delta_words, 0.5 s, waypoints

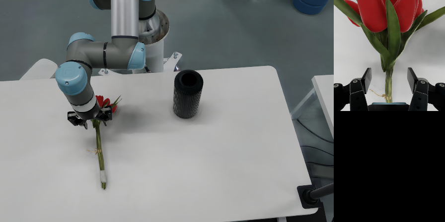R -233 903 400, 0 100 0, 98 0 18, 63. Camera 985, 2 89 45, 100 -2 0

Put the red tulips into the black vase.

R left 2 down 31 away 3 tipaway 0 close 11
